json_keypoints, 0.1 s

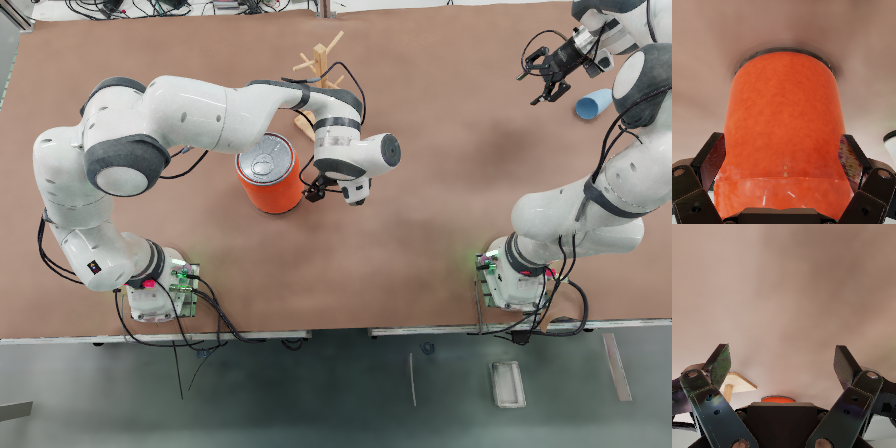R 463 -579 193, -12 49 -87, -95 -30 -4, 84. L 216 61 158, 21 56 -80, -93 36 0, 83. Camera -248 -16 1137, 32 1 -95, -3 -100 -2
{"right": {"points": [477.1, -636.8, 297.2, 512.1, -562.9, 195.3, 413.4, -594.2, 191.4]}, "left": {"points": [190.5, -5.2, 254.5, 167.6, 79.9, 158.0, 264.0, 43.0, 157.8]}}

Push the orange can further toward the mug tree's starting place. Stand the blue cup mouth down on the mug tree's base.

{"right": {"points": [502.1, -688.7, 292.1, 530.6, -618.6, 185.6, 433.7, -655.0, 186.0]}, "left": {"points": [188.8, -12.1, 196.6, 167.4, 77.6, 103.9, 263.9, 40.7, 103.7]}}
